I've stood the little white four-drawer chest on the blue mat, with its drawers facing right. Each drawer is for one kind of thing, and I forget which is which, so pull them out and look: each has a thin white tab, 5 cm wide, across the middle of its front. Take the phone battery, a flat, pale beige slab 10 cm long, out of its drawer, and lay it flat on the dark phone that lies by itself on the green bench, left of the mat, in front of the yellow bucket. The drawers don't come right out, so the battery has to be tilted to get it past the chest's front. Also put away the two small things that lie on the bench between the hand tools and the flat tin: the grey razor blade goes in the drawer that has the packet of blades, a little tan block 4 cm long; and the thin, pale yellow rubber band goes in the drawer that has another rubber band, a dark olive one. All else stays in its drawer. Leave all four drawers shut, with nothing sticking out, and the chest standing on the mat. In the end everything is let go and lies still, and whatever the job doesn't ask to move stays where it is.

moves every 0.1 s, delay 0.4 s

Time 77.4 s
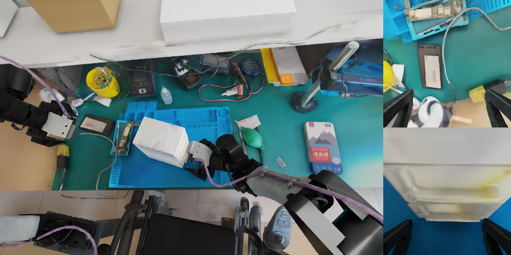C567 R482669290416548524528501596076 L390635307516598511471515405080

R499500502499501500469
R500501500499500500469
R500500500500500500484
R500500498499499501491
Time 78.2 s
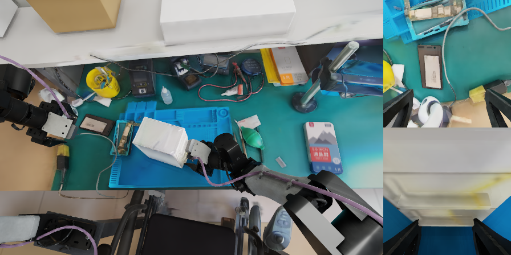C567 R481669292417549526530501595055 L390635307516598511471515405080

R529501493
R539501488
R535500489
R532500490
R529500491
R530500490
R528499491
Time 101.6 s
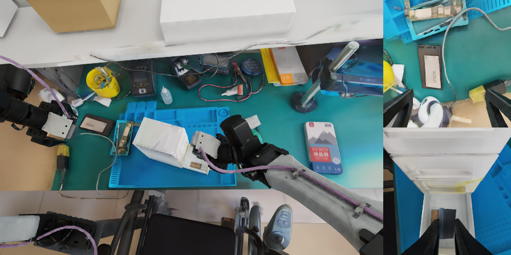C567 R492653289429568518528503596016 L390635307516598511471515405080

R497504502504501500490
R498505501503501500515
R499506500502501500515
R500506499501501499512
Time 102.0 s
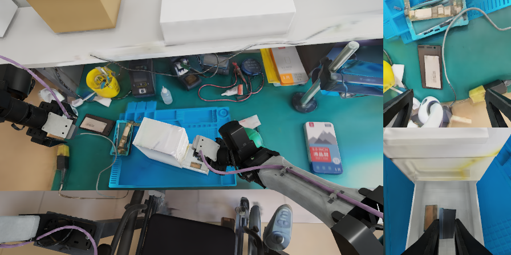C567 R492663289430569518528504596016 L390635307516598511471515405080

R501506499
R501505499
R501504499
R501503499
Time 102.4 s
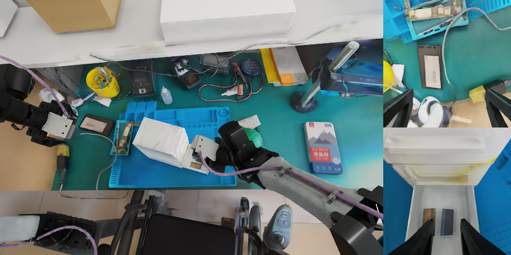C567 R492663290429567520529501596029 L390635307516598511471515405080

hold
R506490498
R513480496
R521474493501499502514
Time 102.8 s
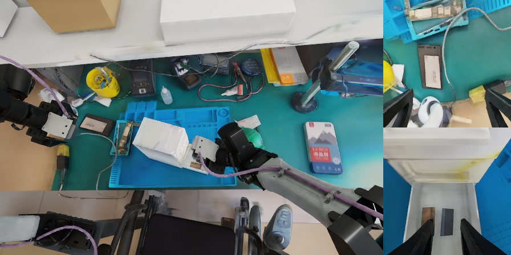C567 R492664290430568521529501596029 L390635307516598511471515405080

R524468492502499505514
R522469495503499506507
R517475496503498507533
R512480496504497508533
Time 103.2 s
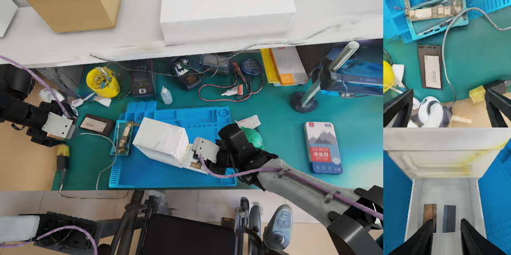C567 R493664288431569520530502595033 L390635307516598511471515405080

R510481495505496508517
R508479498505496508500
R506476500506496508500
R504476501507497508500
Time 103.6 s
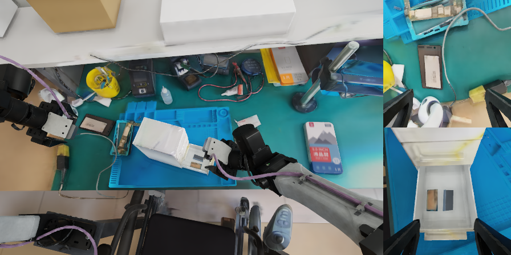C567 R501661286430568521532503595067 L390635307516598511471515405080

R505478500506497508500
R506479500506497508500
R503479502505497507500
R501479502505497506500
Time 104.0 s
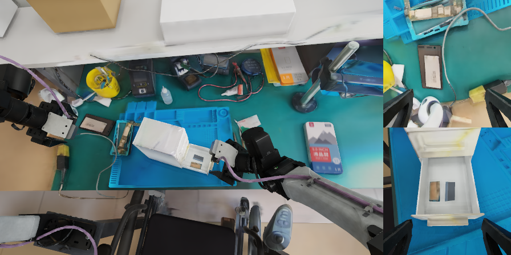C567 R505661285427565521531504595075 L390635307516598511471515405080

R498479502505497505500
R498480502505497504500
R498481501505497504500
R498481501504497504500
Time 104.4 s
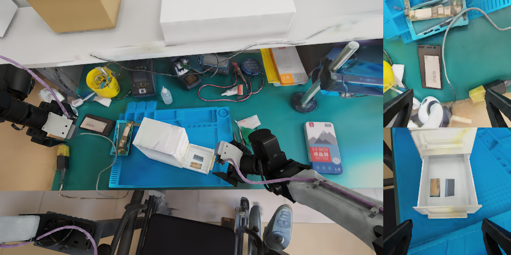C567 R507661284425563522531504595075 L390635307516598511471515405080

R499484501504498503500
R500490501502499502500
R500497501
hold
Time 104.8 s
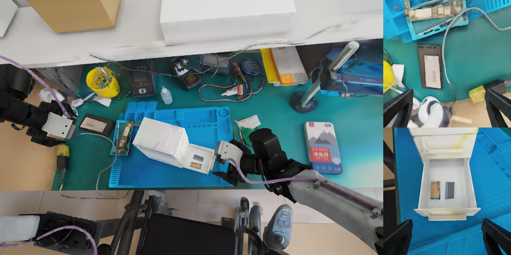C567 R506659284424561522531504595075 L390635307516598511471515405080

hold
hold
hold
hold
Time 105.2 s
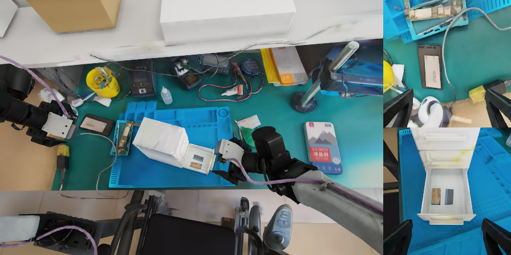C567 R506655285422558523529501596075 L390635307516598511471515405080

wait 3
R501516500501500503500
R502531499502501506500
R503537498502501507500
R499537497501501508500
R493525502504500510500
R485511506505500509500
R481505505504500507500
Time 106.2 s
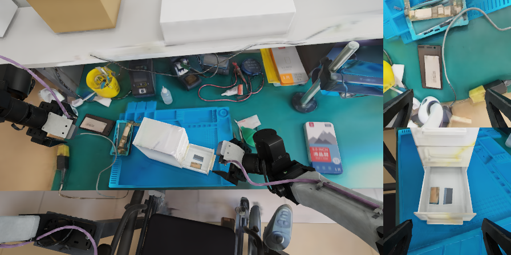C567 R506657285420556524529500596075 L390635307516598511471515405080

R476499505503500505500
R471498506502500503500
R465499510
R463501513
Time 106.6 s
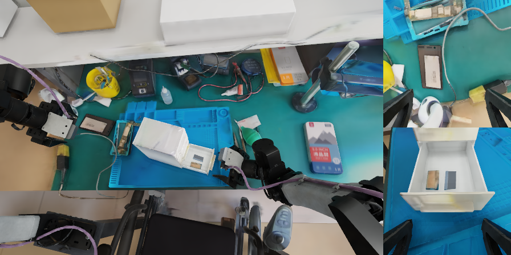C567 R506670284418552524530502595075 L390635307516598511471515405080

R461502515
R462503515
R467503514499503499500
R471504512499504499500
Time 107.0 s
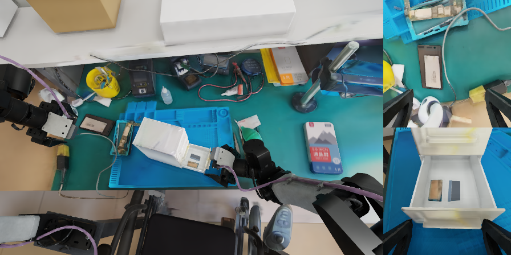C567 R500670285416548524528502596075 L390635307516598511471515405080

R477503511499504499500
R481502510499503499500
R488503507498503498500
R494504505499503498500
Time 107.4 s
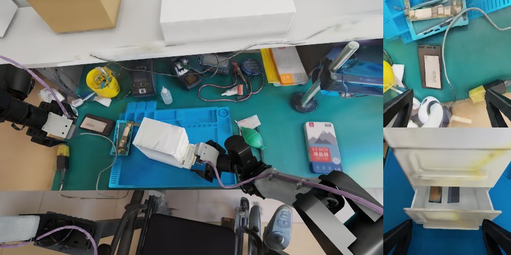C567 R486668289415547524527500596075 L390635307516598511471515405080

R497506503499503498500
R497506502
R497506502
R497506501
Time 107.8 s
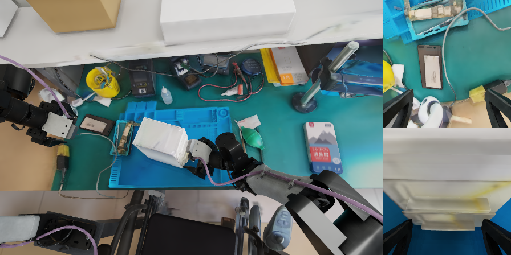C567 R481667291415547524528501596075 L390635307516598511471515405080

R509504500
R522502498
R532494495
R537483492
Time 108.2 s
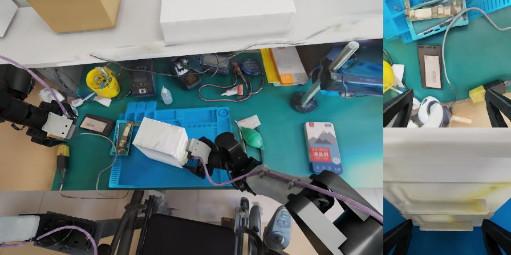C567 R481667292416547525529500596075 L390635307516598511471515405080

R535461492503499503500
R532453489503497503500
R520463489503496503500
R510478491502496502500
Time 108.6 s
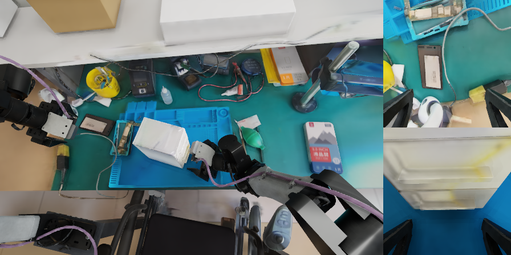C567 R486671290418551525531503595075 L390635307516598511471515405080

R504493491500496501500
R504500490499497500500
R503499491499497500500
R503498492
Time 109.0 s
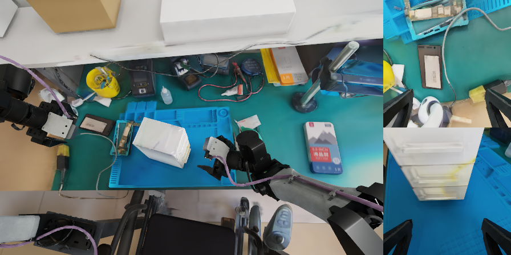C567 R495659290417548528533501595075 L390635307516598511471515405080

R502496495
R501493497
R500493500
R500495501
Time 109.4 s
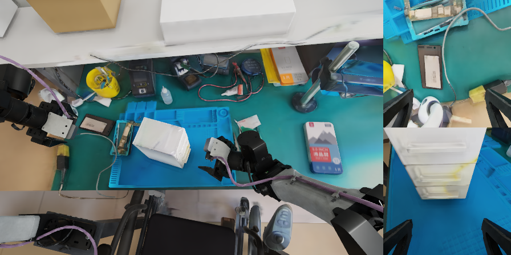C567 R495660289417549526531502595075 L390635307516598511471515405080

R501499501
hold
hold
hold
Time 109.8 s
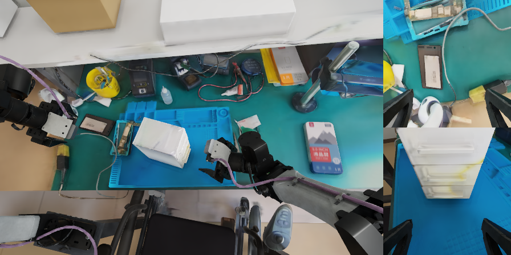C567 R495659287416548525529502596075 L390635307516598511471515405080

hold
hold
hold
hold
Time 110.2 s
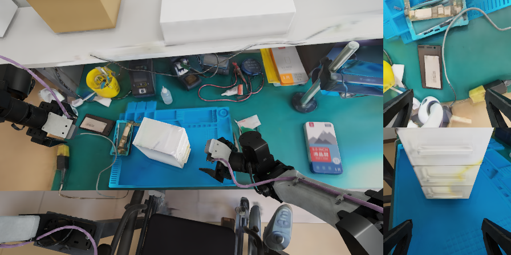C567 R496658287416548525529502596075 L390635307516598511471515405080

hold
hold
hold
hold
